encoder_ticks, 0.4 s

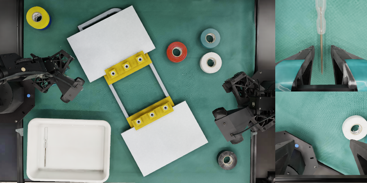R joints -1 -32 36 0 81 -35, 1 -267 220, -1 6 -100, 83 56 2, 70. L joints 23 -7 60 0 38 63, 82 289 14, -1 0 -100, -78 63 1, 22. Camera 33 20 884, -2 -2 -100, 2 -100 2
2036,1687,2457,2053,2974,1646,70,2313,1965,2729,2043,2477,2760,22

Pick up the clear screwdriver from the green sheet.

2036,1687,2457,2053,2974,1646,70,2312,1962,2729,2041,2474,2766,22
